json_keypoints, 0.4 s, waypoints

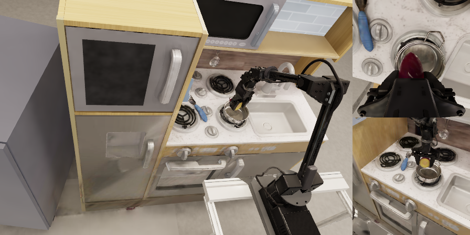R 346 6 89, -1 -1 -100, 31 -95 1, 38. Camera -188 505 767, 56 -29 -78, -19 -96 22
{"arm": {"points": [347.6, 7.4, 208.9, 337.5, 33.9, 88.7, 355.5, -21.0, 89.0]}}

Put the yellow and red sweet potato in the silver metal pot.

{"arm": {"points": [347.5, -8.1, 190.9, 343.3, 1.0, 70.9, 349.1, -18.1, 70.9]}}
